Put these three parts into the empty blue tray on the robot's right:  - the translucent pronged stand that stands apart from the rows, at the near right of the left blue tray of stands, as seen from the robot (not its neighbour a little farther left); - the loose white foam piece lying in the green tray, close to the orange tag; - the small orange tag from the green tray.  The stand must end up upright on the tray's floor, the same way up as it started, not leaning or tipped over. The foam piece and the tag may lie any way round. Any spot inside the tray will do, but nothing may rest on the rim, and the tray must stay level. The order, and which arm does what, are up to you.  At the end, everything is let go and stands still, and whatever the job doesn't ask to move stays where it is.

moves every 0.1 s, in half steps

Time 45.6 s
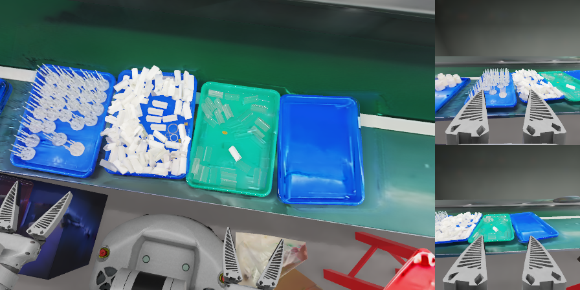C576 R522696244520541589598500479119e469641093 L394692272519537591598498480119e360638113

R498504512494494499495
R497508524488488498495
R493506537484482497488
R491506545482480497491
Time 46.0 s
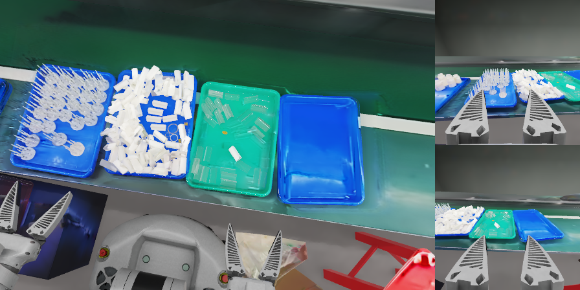C576 R522699247513550586599496487107e477652097 L394692272519537591598498480119e360638113

R490504549484478497488
R492502549484478497493
R492502549482480497488
R492498551482480497492
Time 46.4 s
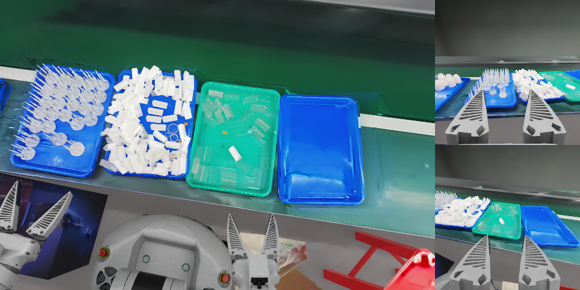C576 R520703255502562579600494502090e495673115 L394692272519537591598498480119e360638113

R497494544489482496492
R503496535493486495500e599520566
R499502524493490497494
R508504520491492496500
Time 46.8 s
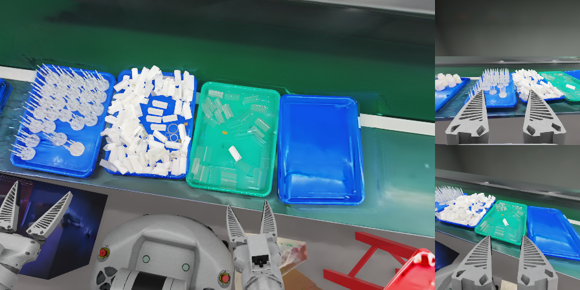C576 R519703261495566575599494512082e516678129 L394692272519537591598498480119e360638113

R509504518491492496495e622468542
R511504518489492494500e608466543
R513502527489490494492
R510504533487488493493
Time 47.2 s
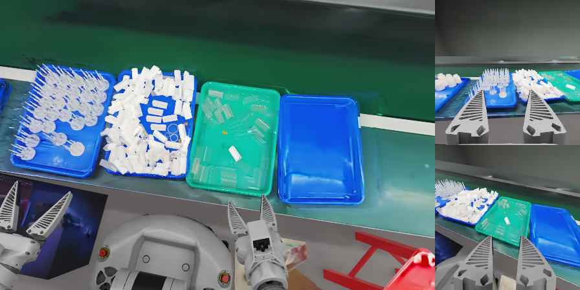C576 R518704265491572569598494519073e536672140 L394692272519537591598498480119e360638113

R506508542483482493487e609438590
R510508551479478492490e612420607
R515502558480476490486
R518496563482478490491
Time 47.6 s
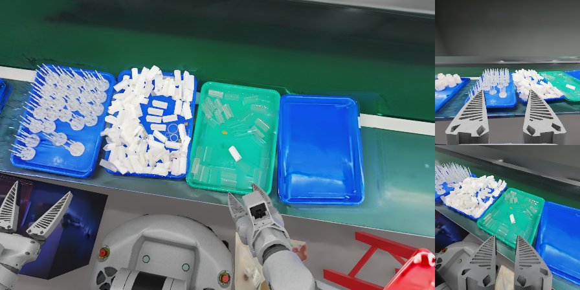C576 R516710271483583553593496536053e554659159 L394692272519537591598498480119e360638113

R517490558485480493488e567396597
R520484557487484493493e550408587
R525482558491486492490
R522474563493486493494
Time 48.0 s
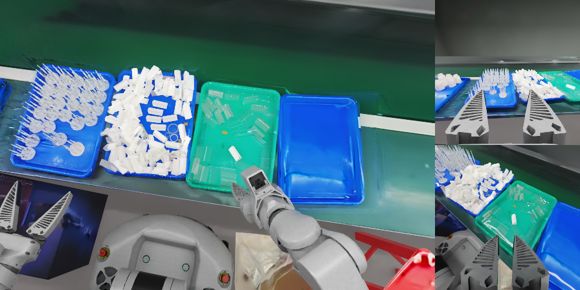C576 R517713278479590539587499549039e561646176 L394692272519537591598498480119e360638113

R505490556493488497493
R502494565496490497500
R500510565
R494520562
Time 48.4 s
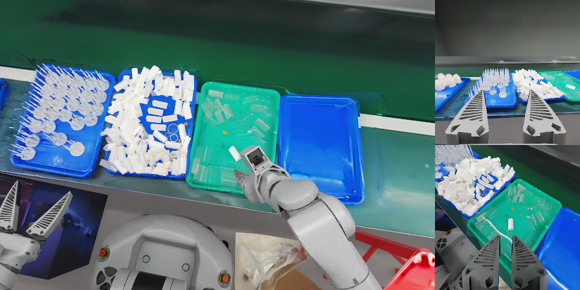C576 R518717288479592534584499554033e559645189 L394692272519537591598498480119e360638113

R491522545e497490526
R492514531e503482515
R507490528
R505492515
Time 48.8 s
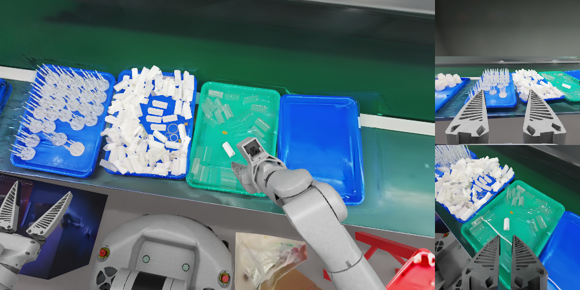C576 R516719293478591534584500554033e559644192 L394692272519537591598498480119e360638113

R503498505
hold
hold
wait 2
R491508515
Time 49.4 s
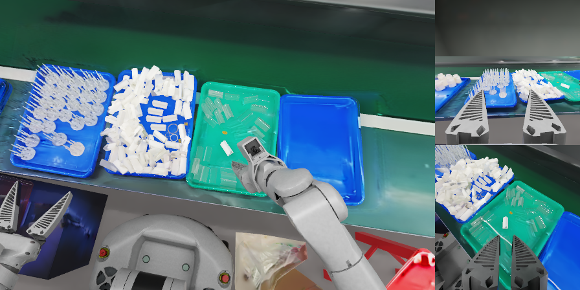C576 R517720294478591535584500554033e558644193 L394692272519537591598498480119e360638113

R480516529
R465522542
R460524547e474506548
R463524544e479498543
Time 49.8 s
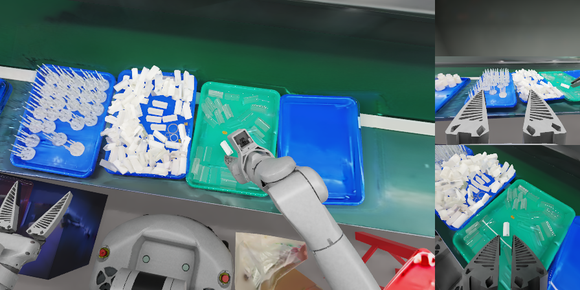C576 R511726300479592534584500554033e554647199 L394692272519537591598498480119e360638113

R468508549
R477512532
R487520516
R493520507
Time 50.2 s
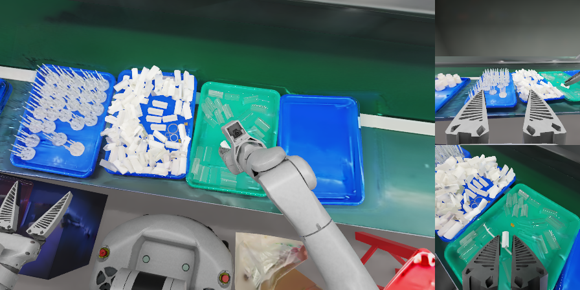C576 R508729306479591535584499554033e551647204 L394692272519537591598498480119e360638113

R494518501e506490499
R496514497e510484500
R505498507
R503502505
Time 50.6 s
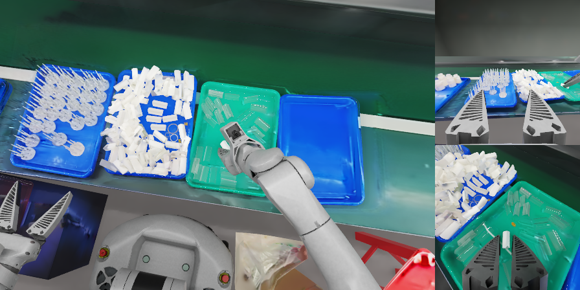C576 R507731306479591535584499554033e552646204 L394692272519537591598498480119e360638113

R500506500
R498504500500500500472
R498504498500500500472
R498504498500500500490e504492501
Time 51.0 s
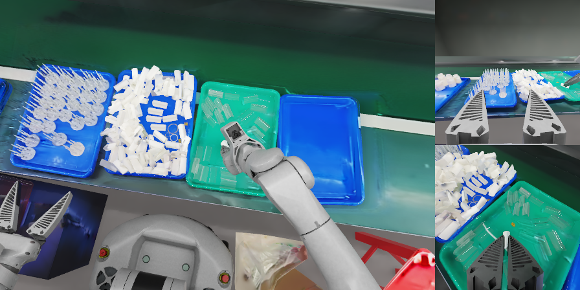C576 R508731306479591535584499554009e552646203 L394692272519537591598498480119e360638113

R498504498e504492501
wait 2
R498500498
R498498498
R498484498
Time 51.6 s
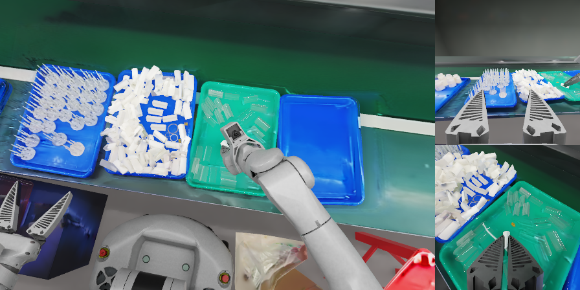C576 R507731306479591535584499554009e553644204 L394692272519537591598498480119e360638113

R498472498
R500470500
R500476500e509476504
R500486500e507480503
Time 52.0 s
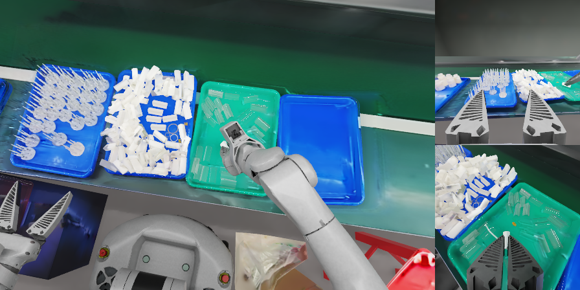C576 R507728305479592534584500554009e554642204 L394692272519537591598498480119e360638113

R502486509
R499494504
R498496502
R498496502
R498496502
R498498502
hold
R502476500
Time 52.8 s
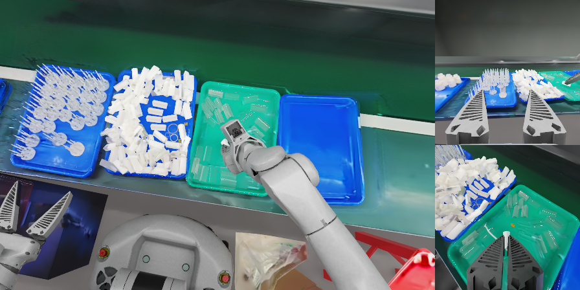C576 R507726306478591535584499554009e554641204 L394692272519537591598498480119e360638113

R506456503
R541448510500508500491
R568448515498516500491
R606472523498522500491
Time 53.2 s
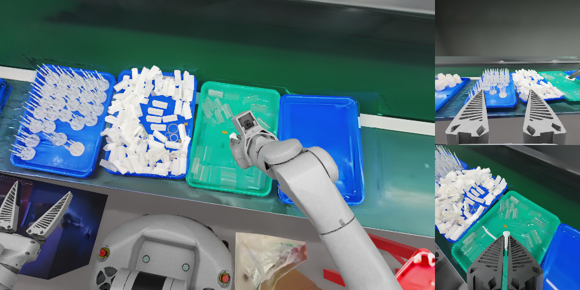C576 R516716308480591536588500548009e556636205 L394692272519537591598498480119e360638113

R627494529500526500491e516474489
R638506533500528498491e512480492
R637498539502528498491
R630502535500526500492
